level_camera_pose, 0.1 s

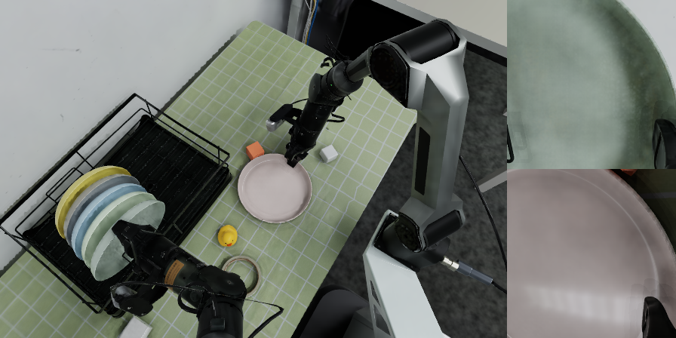R 117 749 366, -19 95 -26, 57 32 76, 22. L -214 552 134, -81 24 54, -17 -97 19, 3. Camera 773, 2 91 41, 100 -2 0
R529687342481595474557532576022 L447638283419524554483403519003

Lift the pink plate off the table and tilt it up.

R529687341481595474557532576023 L446641285420528554479404519000
